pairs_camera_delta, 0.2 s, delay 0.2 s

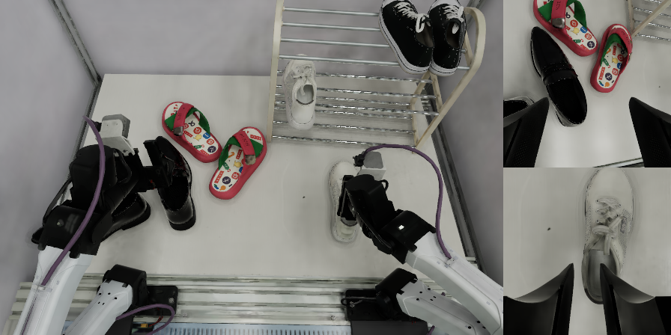R 239 76 920, -3 -38 93, 100 4 5, 26. L -219 -7 803, 20 -54 82, 96 -6 -27, 87. Camera 975, 0 -50 -86

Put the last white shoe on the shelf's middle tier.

R: position x=-2 y=+14 z=+6 rotation rx=+0.0 ry=-3.6 rz=-1.4 grip=+1 | L: position x=+0 y=+0 z=+0
